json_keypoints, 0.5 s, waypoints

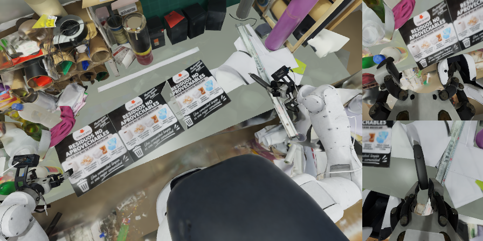R 407 -542 109, 67 18 -72, 26 -97 0, 23. L 385 472 222, 50 -15 -85, -28 -96 0, 120. Camera 196 25 991, 24 -10 -97, -39 -92 0
{"right": {"points": [326.2, -563.9, 195.0, 401.0, -521.6, 108.6, 412.3, -563.1, 108.7]}, "left": {"points": [324.4, 489.3, 324.4, 365.3, 404.3, 222.3, 404.5, 538.9, 222.3]}}

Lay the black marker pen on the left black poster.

{"right": {"points": [329.7, -435.9, 195.2, 400.6, -391.4, 108.6, 409.2, -409.5, 108.7]}, "left": {"points": [399.7, 576.2, 353.8, 401.6, 529.5, 234.7, 424.6, 615.1, 234.5]}}
